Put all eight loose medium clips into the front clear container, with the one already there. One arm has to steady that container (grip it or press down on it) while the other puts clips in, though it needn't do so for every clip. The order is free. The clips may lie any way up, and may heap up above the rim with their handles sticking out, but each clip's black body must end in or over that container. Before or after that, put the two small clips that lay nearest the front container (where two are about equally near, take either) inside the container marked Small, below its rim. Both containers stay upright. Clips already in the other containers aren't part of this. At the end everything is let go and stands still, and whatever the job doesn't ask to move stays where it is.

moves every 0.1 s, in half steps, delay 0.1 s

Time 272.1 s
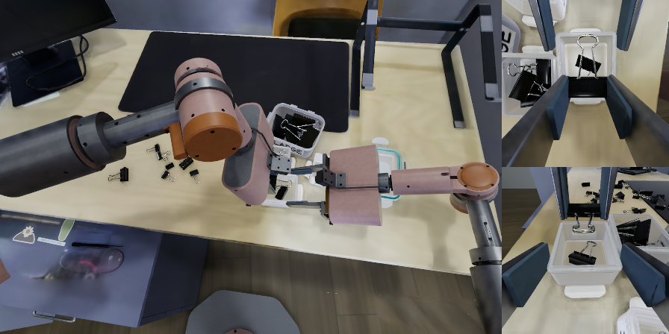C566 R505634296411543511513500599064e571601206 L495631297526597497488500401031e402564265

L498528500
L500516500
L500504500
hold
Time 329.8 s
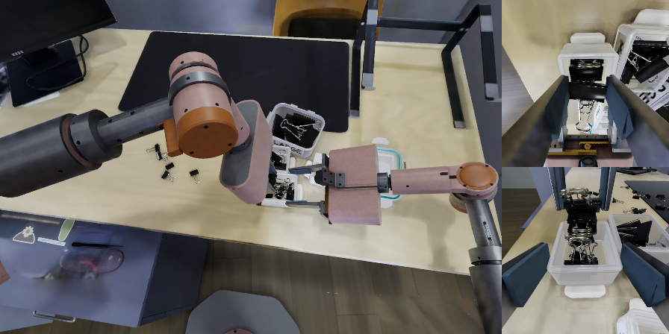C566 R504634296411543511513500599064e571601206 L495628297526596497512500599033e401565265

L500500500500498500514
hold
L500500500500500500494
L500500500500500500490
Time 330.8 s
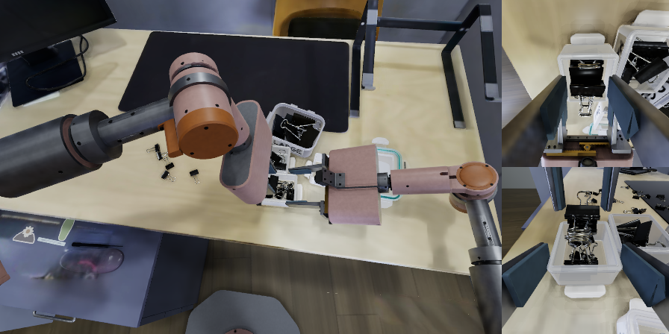C566 R504634296411543511513500599064e571601206 L495628297526597497511500599037e401565265

L486456502
L474452503
L430466506e455536493
L394482507e430560484
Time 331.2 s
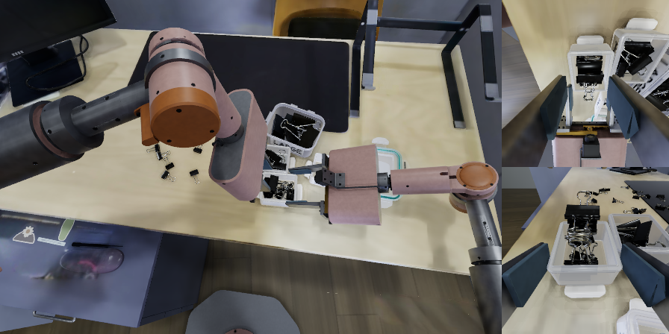C566 R504634296411543511513500599064e571601206 L491619296526596497512500599037e397565267

L382492504
L380498506
L414498506e445536482
L444500505e475530479
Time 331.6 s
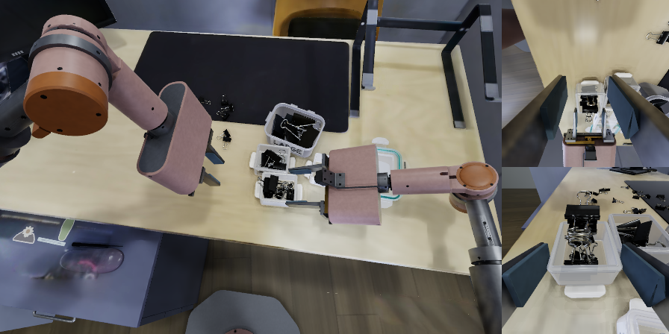C566 R504634296411543511513500599064e571601206 L468617298526597497511500599037e382574265

L476498501
L494500499
hold
hold
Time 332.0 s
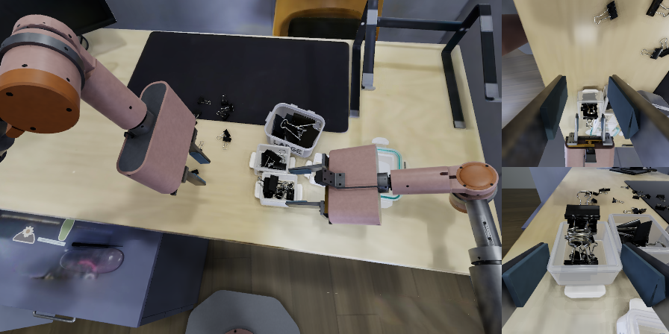C566 R504634296411543511513500599064e571601206 L463617298526596497511500599037e379577262

hold
R500500500500500500514
R500500500500500500514
hold
hold
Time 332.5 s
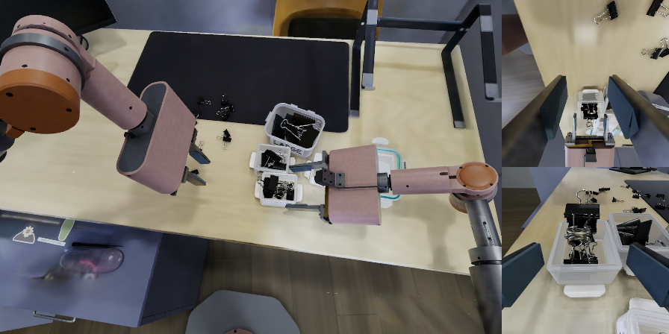C566 R505634296411544511513500599078e571601206 L463617298526596497511500599037e379577262

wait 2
R510494499
R520488498
R541476493
R559464491
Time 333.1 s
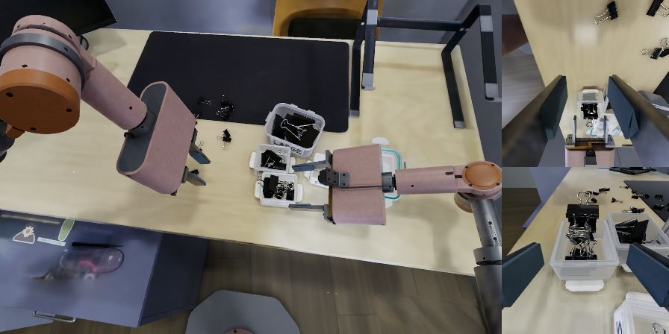C566 R507632296411544511512500599078e572601205 L463617298526596497511500599037e379577262

R559460473
R551460456
R545464442
R541464437
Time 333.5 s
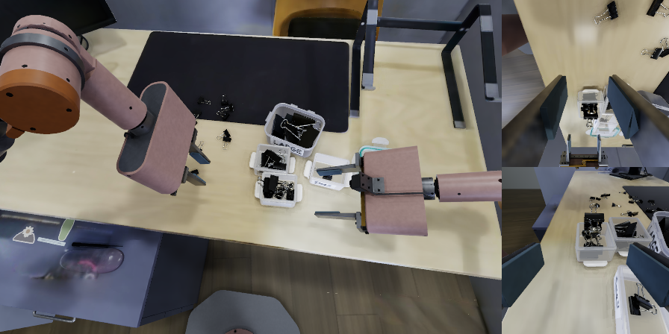C566 R518624289411544511513500599078e579601200 L463617298526596497511500599037e379577262

R528474452
R518484470
R508494487
hold
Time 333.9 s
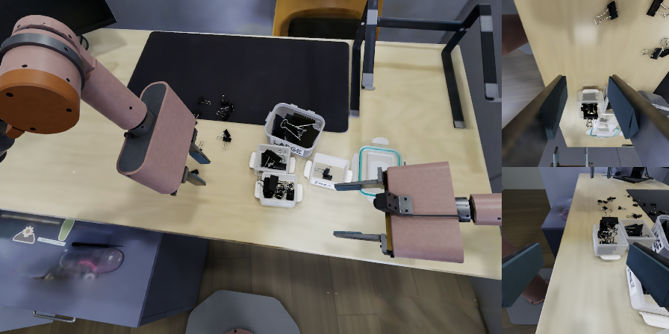C566 R523619280411544511512500599078e583602192 L463617298526596497511500599037e379577262

hold
hold
hold
hold
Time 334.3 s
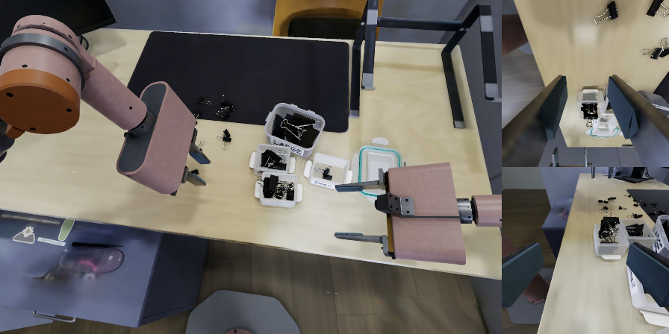C566 R524619280411544511512500599078e584602191 L463617298526596497511500599037e379577262

hold
hold
hold
hold
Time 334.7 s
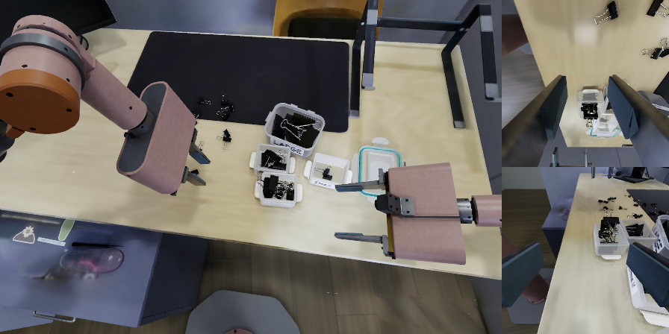C566 R524619280411544511512500599078e584602191 L463617298526596497511500599037e379577262

hold
hold
hold
hold
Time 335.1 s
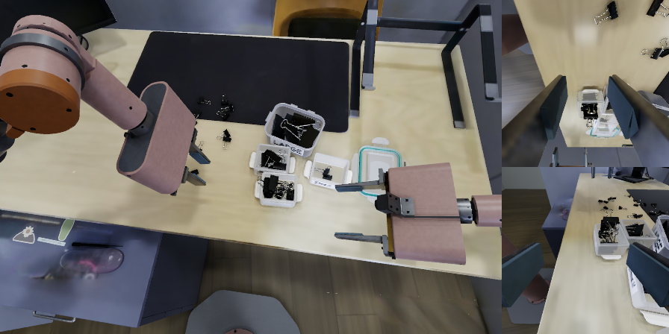C566 R524619280411544511512500599078e584602191 L463617298526596497511500599037e379577262

done
